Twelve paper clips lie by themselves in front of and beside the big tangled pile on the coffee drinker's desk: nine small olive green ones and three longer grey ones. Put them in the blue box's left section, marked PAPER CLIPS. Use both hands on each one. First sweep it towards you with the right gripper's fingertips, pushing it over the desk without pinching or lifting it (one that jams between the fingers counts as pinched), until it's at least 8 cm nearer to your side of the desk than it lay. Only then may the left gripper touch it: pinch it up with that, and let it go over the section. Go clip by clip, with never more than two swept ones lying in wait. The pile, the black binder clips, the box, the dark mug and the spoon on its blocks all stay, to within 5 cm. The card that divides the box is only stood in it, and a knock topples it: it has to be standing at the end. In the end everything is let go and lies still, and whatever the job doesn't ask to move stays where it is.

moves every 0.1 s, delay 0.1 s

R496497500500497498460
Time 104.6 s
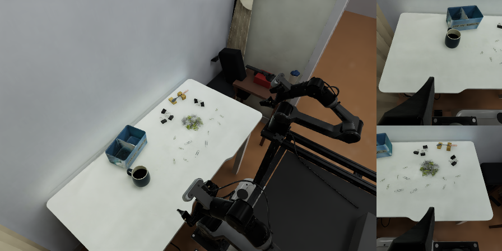C550 R590698455439566543558501581100 L499698330438563546558497582100

R493494500501494496460
R483488501502488491473
R475481503503483487492
R460478504504476484500
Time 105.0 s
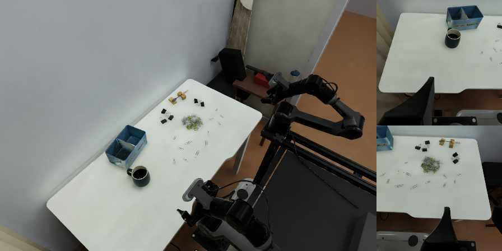C550 R587696455441571539552497585059 L499698330438563546558497582100

R449478504504471482500
R437486503505467481500
R430492501505466481500
R426504498505466482500
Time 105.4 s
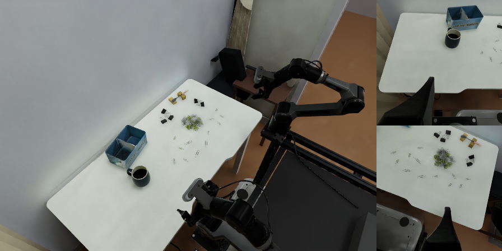C550 R571691456448583523520486597058 L499698330438563546558497582100

R423512496505466483500
R425524491504467484500
R427531488503468485500
R433540483503470486500
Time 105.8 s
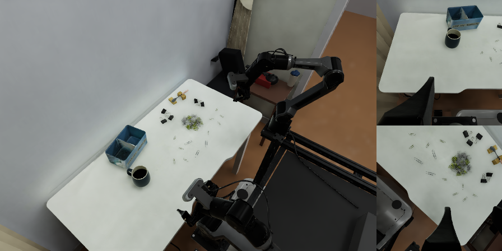C550 R548697454462592509479482596058 L499698330438563546558497582100

R437547481502471487500
R443552478502472488500
R448556476502472489500
R456561474501474489500
